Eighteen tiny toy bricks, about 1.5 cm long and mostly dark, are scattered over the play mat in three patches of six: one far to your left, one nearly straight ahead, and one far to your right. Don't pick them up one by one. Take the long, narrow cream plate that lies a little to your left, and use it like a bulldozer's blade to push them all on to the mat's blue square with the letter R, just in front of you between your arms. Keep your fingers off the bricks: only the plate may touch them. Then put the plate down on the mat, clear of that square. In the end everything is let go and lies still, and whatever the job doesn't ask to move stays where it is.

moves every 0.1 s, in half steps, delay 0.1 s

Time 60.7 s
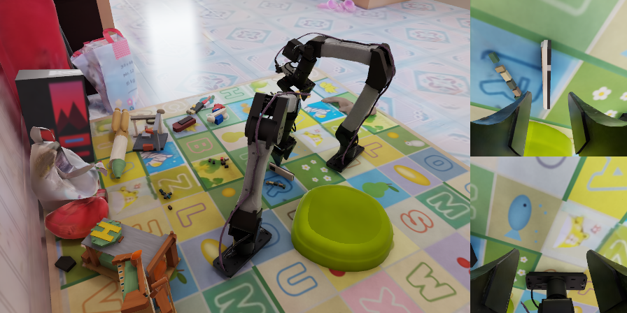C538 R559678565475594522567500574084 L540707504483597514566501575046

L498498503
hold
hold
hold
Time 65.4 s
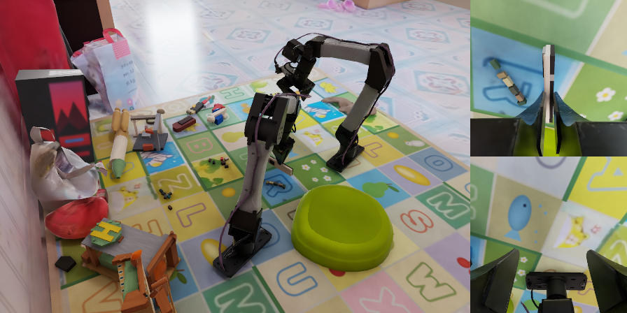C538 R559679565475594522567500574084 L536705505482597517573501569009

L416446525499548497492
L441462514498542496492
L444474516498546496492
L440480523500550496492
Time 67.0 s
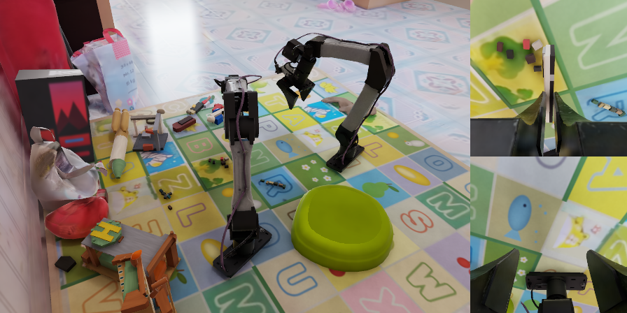C538 R559679565475594522567500574084 L493696519496597524600504502009

L455520529498540492492
L445524526498542492492
L444524525495546493492
L457524521496538491492
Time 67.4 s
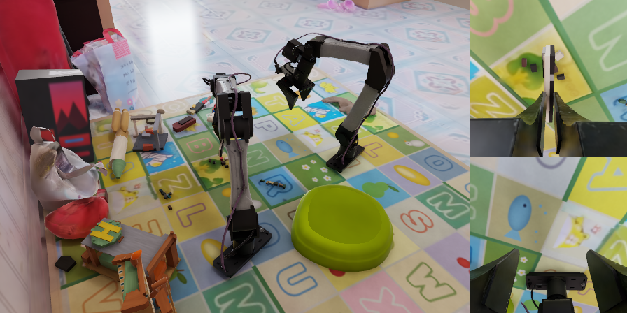C538 R559679565475594522567500574084 L484696524500597525598504482009

L447526523496540491492
L449528516493544492492
L458526520494538490492
L462536513494534490492
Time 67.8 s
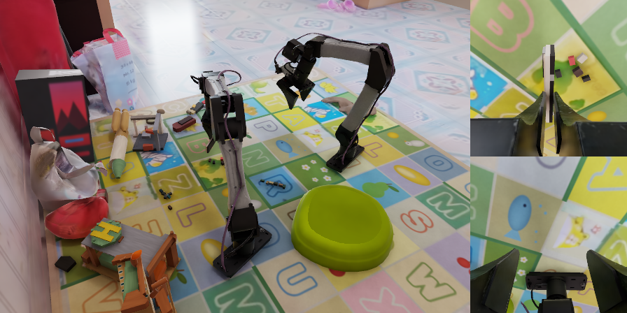C538 R559679565475594522567500574084 L473696529504597525594506465009

L471542506493532489492
L478540506493526489492
L488546505494518490492
L497550501494512490492
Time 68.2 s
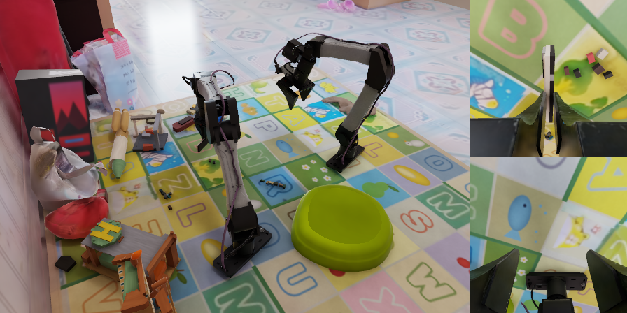C538 R559679565475594522567500574084 L468698531506597523588505454009

L504550498495508488492
L504554498495506488492
L504556500497502489492
L502554504499500490492
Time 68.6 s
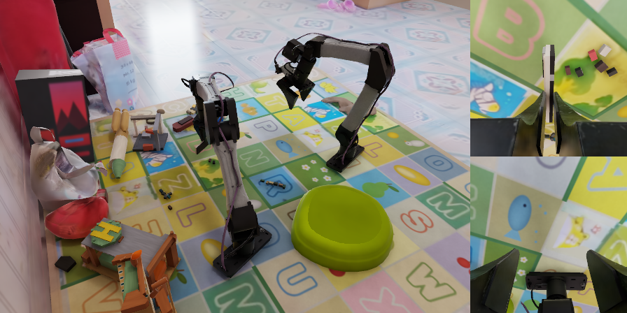C538 R559679565475594522567500574084 L469701529508598520587503450009

L500550507501500491492
L500542512502500492492
L500538512503500490492
L501536510503498490492
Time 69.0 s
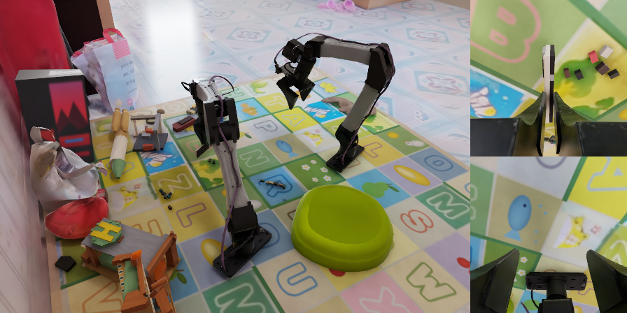C538 R559679565475594522567500574084 L469704529508598519586503450009

L501536505501498491492
L501532505501498491492
L500530507502498492492
L500530507502498492492
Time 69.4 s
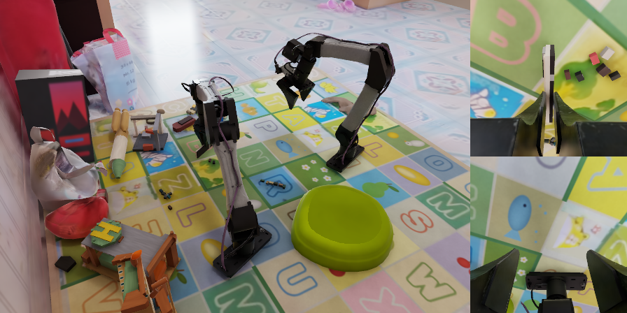C538 R559679565475594522567500574084 L469705529509598520586502450009

L501528505501498491492
L501518505501498494492
L502514504
L503508502
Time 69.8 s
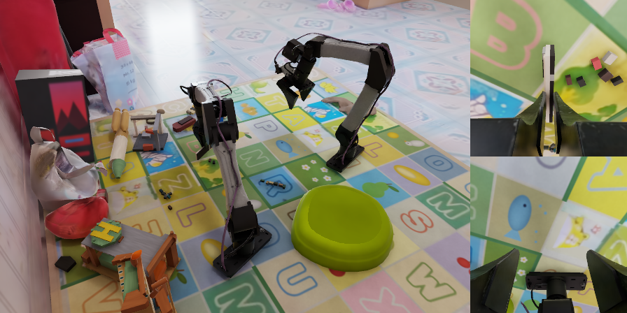C538 R559679565475594522567500574084 L468707530512597521587500450009

L503506499
L502504497
L502502497
L502502497
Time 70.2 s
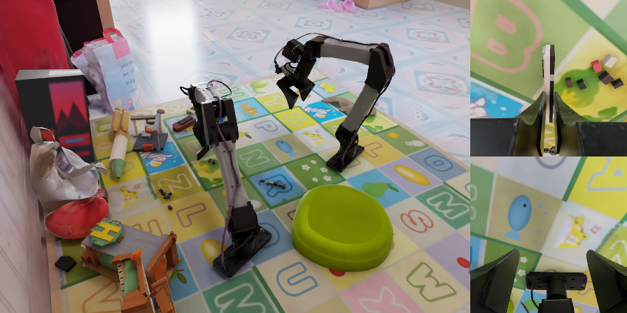C538 R559679565475594522567500574084 L469708530512597521587500450009

hold
hold
L499506497
L497510498
L496512500
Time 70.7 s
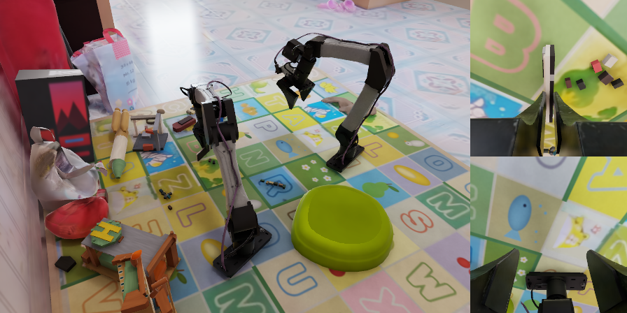C538 R559679565475594522567500574084 L469709530512597520587499450009

L494512503
L494514503
L493516500
L492514502
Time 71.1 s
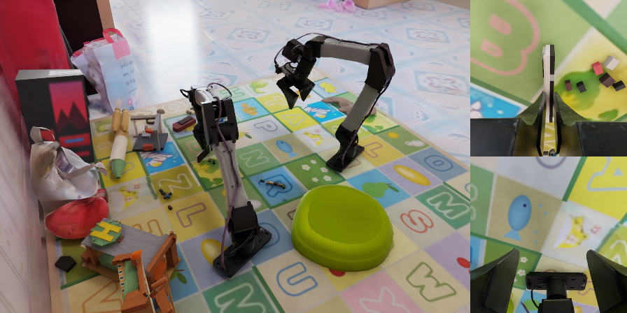C538 R559679565475594522567500574084 L469711529512597520587499450009

L492514502
L492514502
L494514503
L494512503
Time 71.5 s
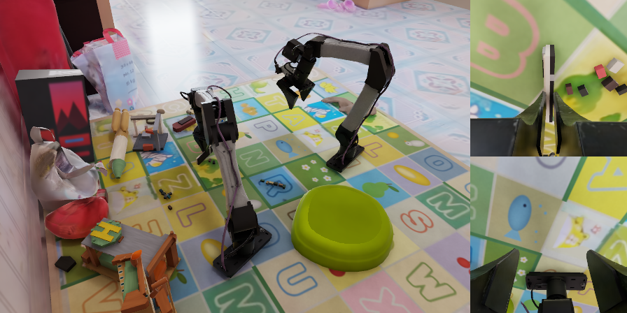C538 R559679565475594522567500574084 L469713529513597520587499451009

L500500500500500500492
hold
L500498500
hold
L504498498
L508498493
L520498486
L531496479
L539494472
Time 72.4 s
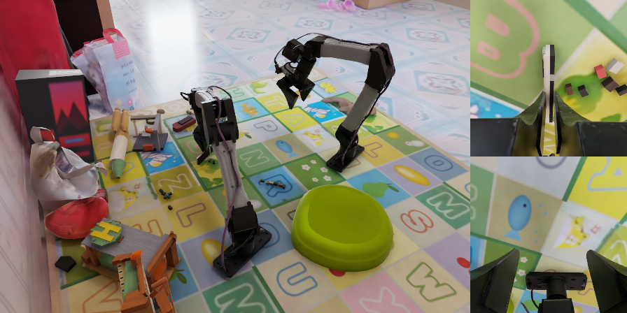C538 R559679565475594522567500574084 L469713529512597522587501451009

L551492465
L559490458494500499492
L562492457494500499492
L562490457495500497492
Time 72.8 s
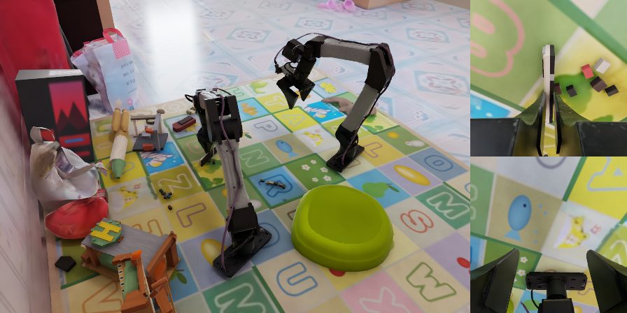C538 R559679565475594522567500574084 L474713526511597523587502450009

L561492459
L561496459495498497492
L561500459495498497492
L565494457495498497492
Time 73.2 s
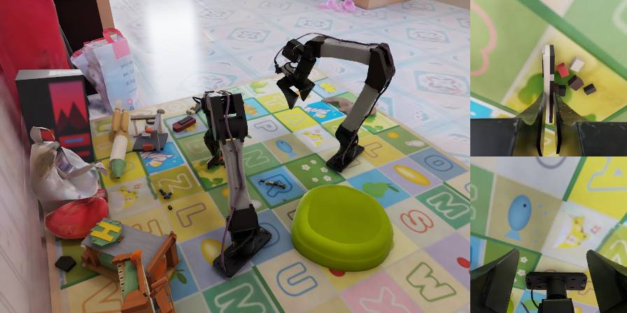C538 R559679565475594522567500574084 L480713522510597523587502450009

L582494446495498497492
L593494436495498497492
L590494446493498496492
L577486452496496495492
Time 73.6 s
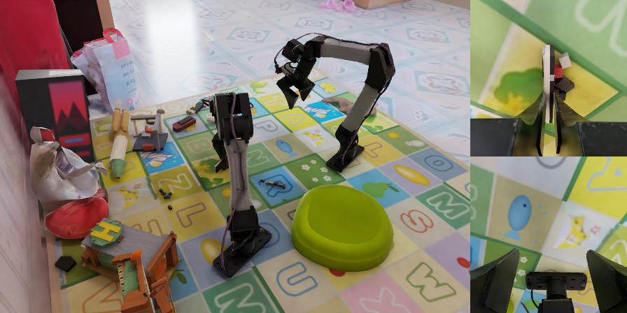C538 R559679565475594522567500574084 L489713517511597522586502449009

L593484441496494495492
L605484431497494498492
L594488446
L571486458501492498492
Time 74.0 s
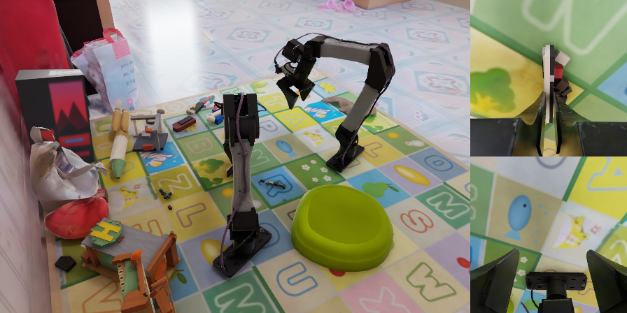C538 R559679565475594522567500574084 L501713509512597520586500449009

L565490459501492498492
L569492457501494498492
L573496454
L574492453
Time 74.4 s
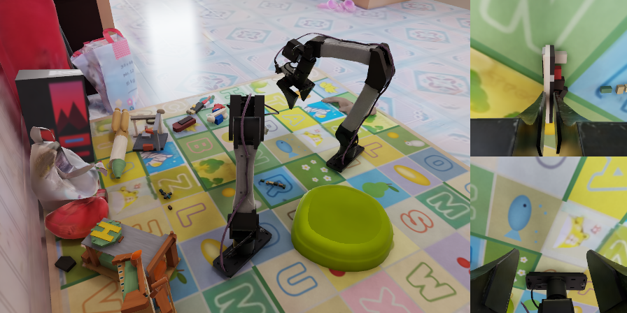C538 R559679565475594522567500574084 L511713504511597522586502450009

L575490451498494496492
L574492448498494496492
L571490449498494496492
L554492460498494496492
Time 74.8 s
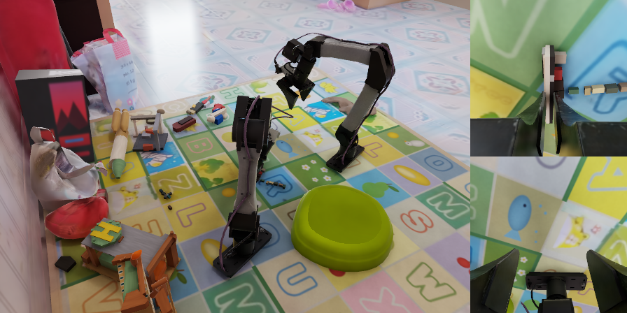C538 R559679565475594522567500574084 L521713499510597522586502450009

L546496464498494496492
L542496467498494496492
L544494463
L540492468
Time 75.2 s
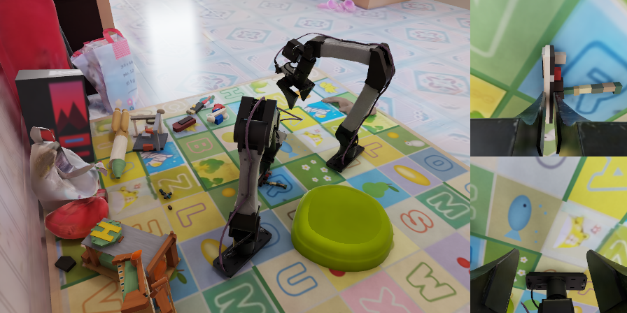C538 R559679565475594522567500574084 L526713496509597522587503451009

L534492469499498495492
L531488471499498495492
L532486470
L531486471
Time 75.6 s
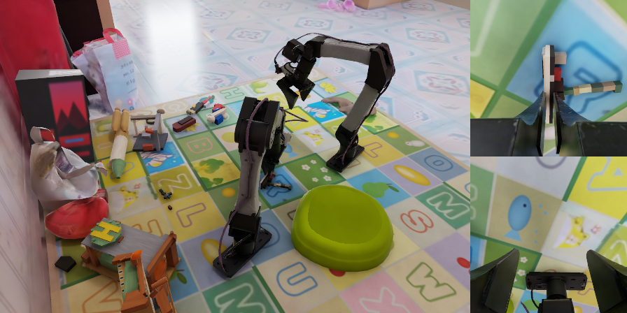C538 R559679565475594522567500574084 L530713494509597522587503452009

L527484474
L524484475
L524484475
L520482477
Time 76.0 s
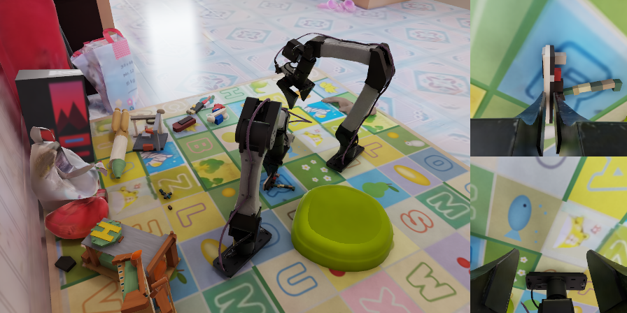C538 R559679565475594522567500574084 L532713493510597522588502452009

L515486479
L511486481
L510486483
L509484484
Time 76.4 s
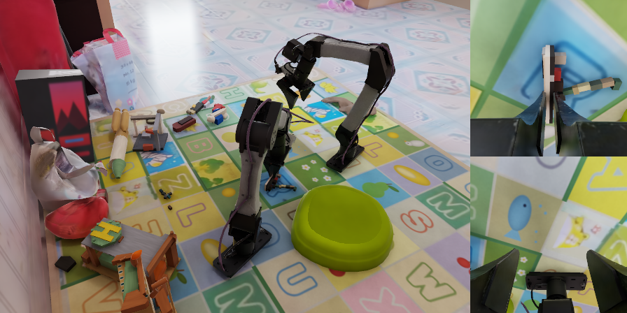C538 R559679565475594522567500574084 L533713492510597522588501452009

L509484484
L500500500500500500492
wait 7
L496490502
L494482503
L476460505
L462438506
L439426501
L425418505507500500492
L426420501510502499492
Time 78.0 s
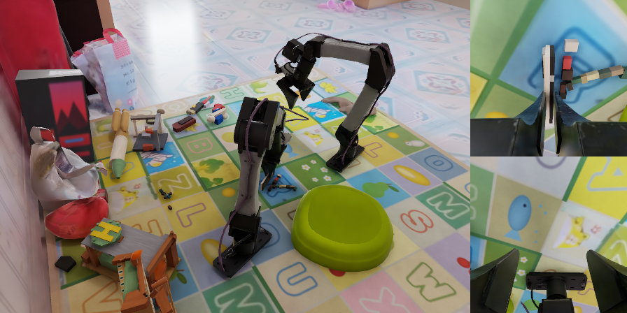C538 R559679565475594522567500574084 L526709490510598518589500455009

L420430498509504501492
L418440494507506500492
L412446493506506501492
L410454492506506501492
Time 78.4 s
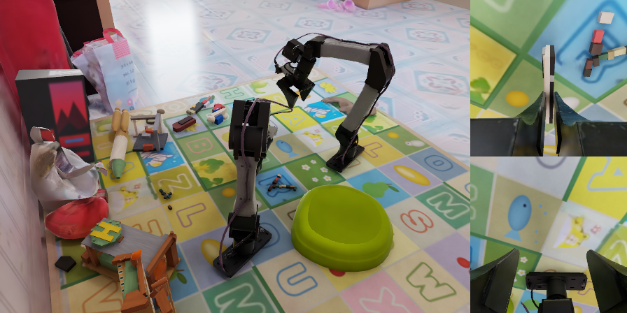C538 R559679565475594522567500574084 L513703489510598519591499458009

L410462492506508501492
L408468491506508501492
L437472493506510501492
L438474492506510501492
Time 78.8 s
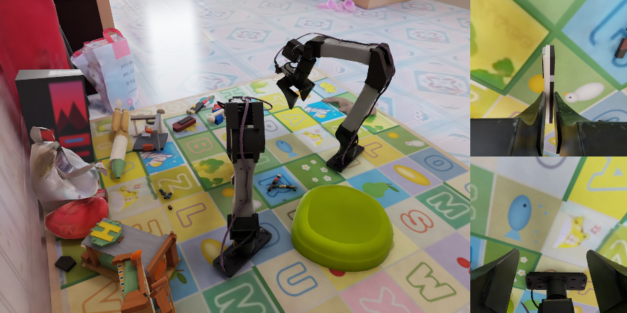C538 R559679565475594522567500574084 L498701487509598519592499460009

L432476493506510501492
L416476493506508501492
L433476496508506502492
L435476497508508502492
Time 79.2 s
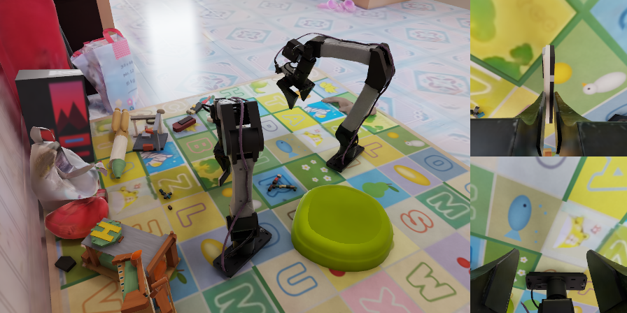C538 R559679565475594522567500574084 L487701485510598519592498461009

L429476498508510502492
L413478498506508501492
L431478504505506503492
L432482505505508503492
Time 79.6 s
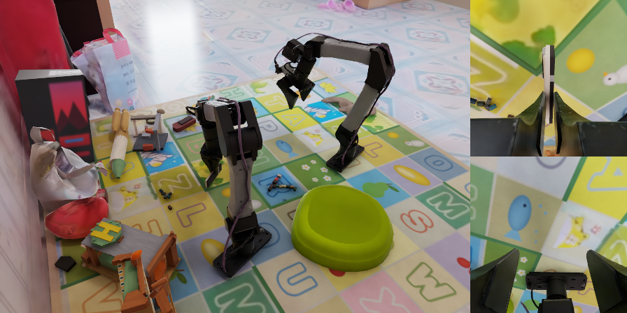C538 R559679565475594522567500574084 L476700484509597521592499462009

L428488500503510502492
L411488497502508501492
L428486500503506502492
L433486500502508501492
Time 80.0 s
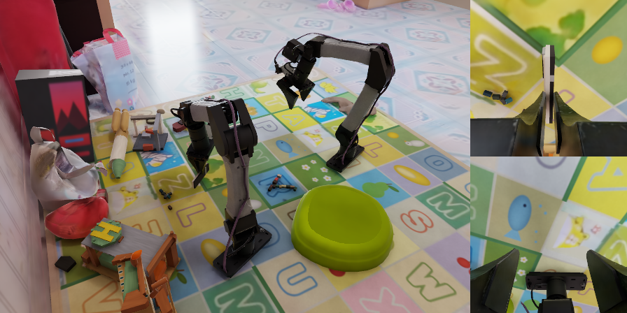C538 R559679565475594522567500574084 L465700482509597521593500462009

L430486496502508501492
L413486498502508501492
L429488495502506501492
L431488495502508501492
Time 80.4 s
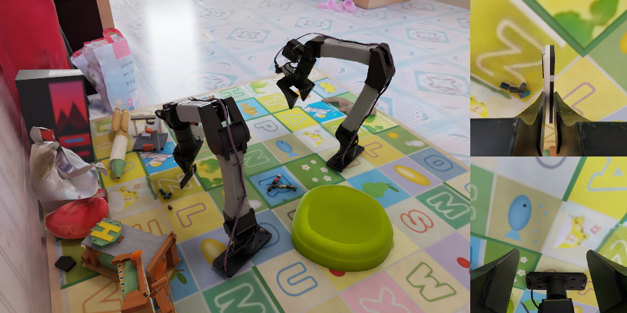C538 R559679565475594522567500574084 L453700482509597522593500462009

L430488494502508501492
L415488495502506501492
L431490492
L434492490
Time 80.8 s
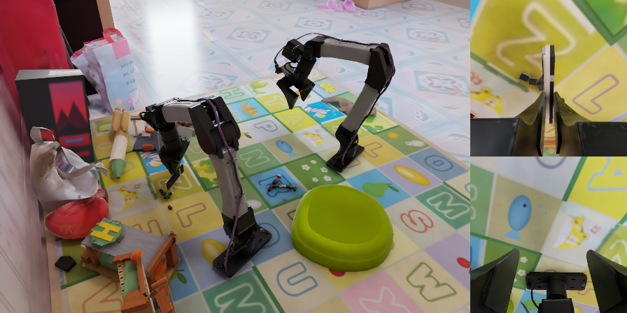C538 R559679565475594522567500574084 L442701481508597522593500463009

L432490490500508500492
L416490493501506498492
L433492489
L445498487
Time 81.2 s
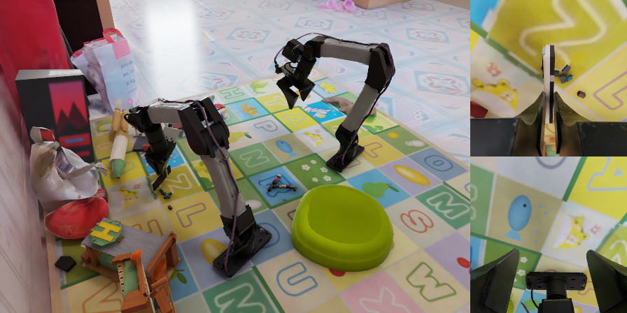C538 R559679565475594522567500574084 L430701480508597523593501464009

L458502489499506497492
L453502493498506499492
L461502491
L475508492
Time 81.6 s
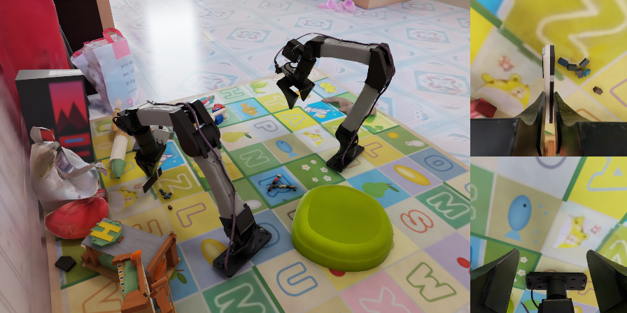C538 R559679565475594522567500574084 L424703479509597522593500463009

L485512494
L487514495
L487516495
L487518495
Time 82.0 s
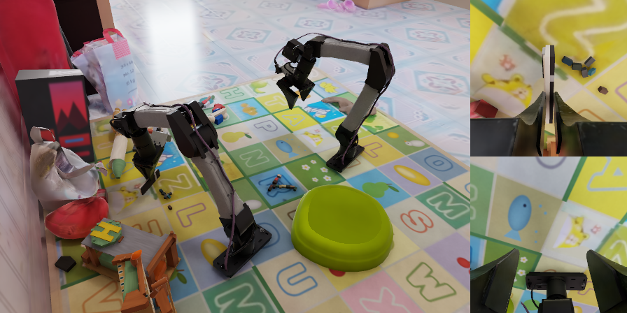C538 R559679565475594522567500574084 L424704478510597522592499462009

L486522496
L488526497
L488524497
L488522497
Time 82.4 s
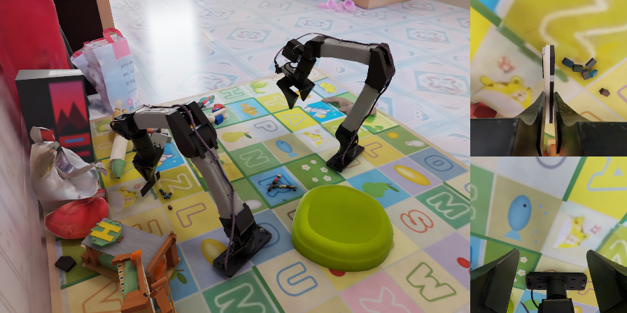C538 R559679565475594522567500574084 L424707478510597521592499462009

L486514496
L488510497
L489510496
L489510496
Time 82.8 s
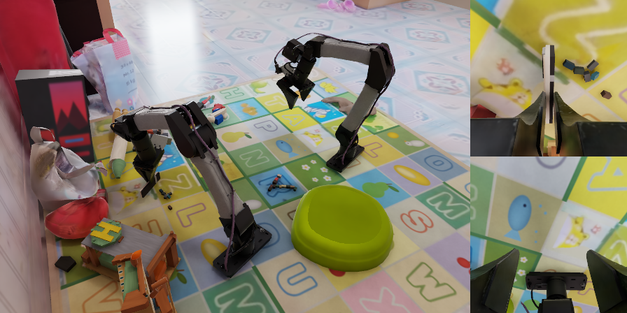C538 R559679565475594522567500574084 L424707478510597521592499462009

L489508496
L490506497
L492504498
L496500500
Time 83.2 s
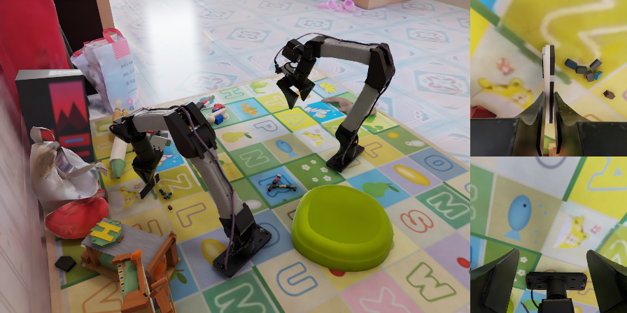C538 R559679565475594522567500574084 L423709478510597521592499461009

hold
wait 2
L498504503500504500492
L501510505500510500492
L500510507500512500492
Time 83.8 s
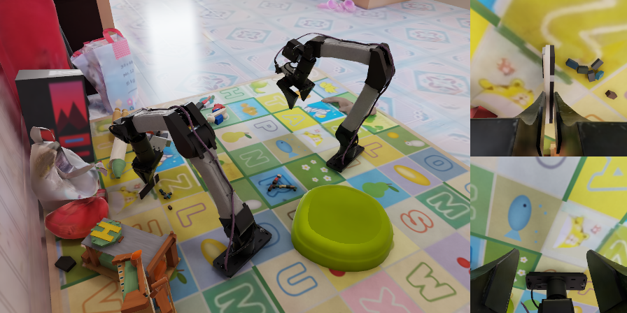C538 R559679565475594522567500574084 L422709478510597521591499459009

L502512508502514501492
L505512512502516501492
L505512512502516501492
L508518509500514500492
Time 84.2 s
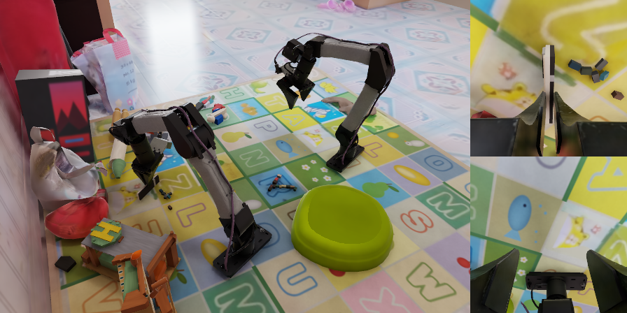C538 R559679565475594522567500574084 L421711478511597521589500454009

L509520508498510499492
L510520506498508499492
L510518506
L511518504
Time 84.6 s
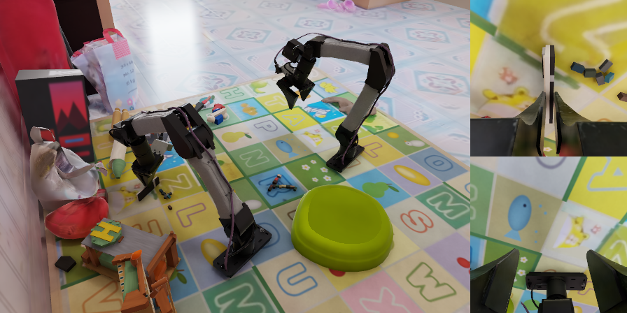C538 R559679565475594522567500574084 L421713478511597521587500451009

L510518506
L510520506
L500500500500500500492
L500500500
hold
L501500505
L506500501
L512500500
L523500493
L534500485
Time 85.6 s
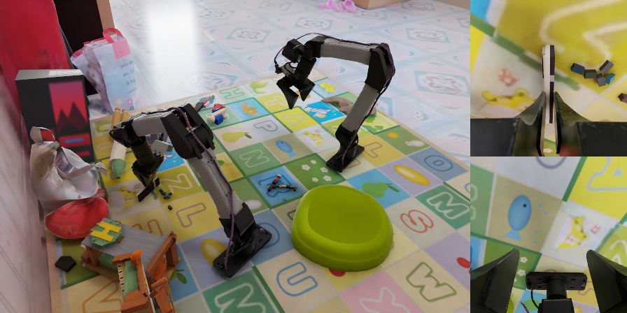C538 R559679565475594522567500574085 L421713478511597521587501451009

L546498476
L558496469
L567494465495500493492
L570496464493500492492
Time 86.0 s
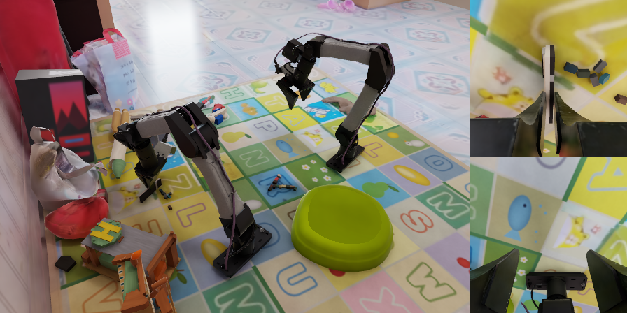C538 R559679565475594522567500574085 L425713476508597523586505450009

L570490467495500493492
L572486468495500493492
L572490468495498493492
L569488469497498494492
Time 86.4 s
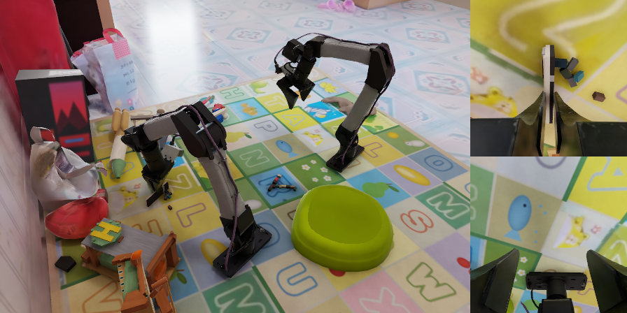C538 R559679565475594522567500574085 L432713471510597521586503448009

L566490469497496494492
L565494471498494496492
L564496473498484496492
L565500471499476495492
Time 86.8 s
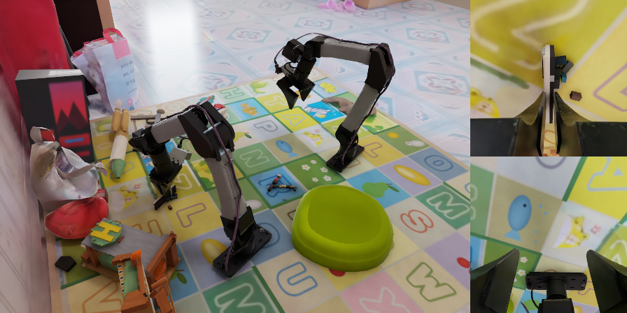C538 R559679565475594522567500574085 L439713467510597521586503449009

L564500470499462495492
L566500469497450494492
L574496469495442493492
L578500469496438491492
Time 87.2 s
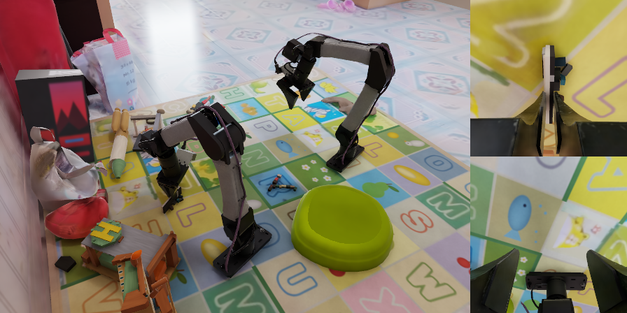C538 R559679565475594522567500574085 L446713465505597524593504464009

L582498471495436493492
L581494473496436495492
L585492478494438494492
L584496482496438495492
